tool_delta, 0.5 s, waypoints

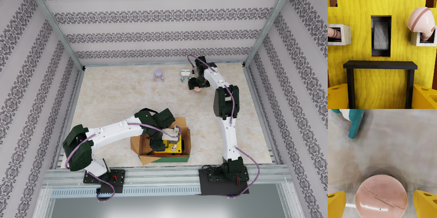R 202 936 690, -5 97 23, 98 1 18, 70. L -21 834 292, 23 97 0, -2 1 -100, 62. Camera 956, -1 87 49, 100 1 0

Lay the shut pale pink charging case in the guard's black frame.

R500500500500500500499 L499500505499500499459
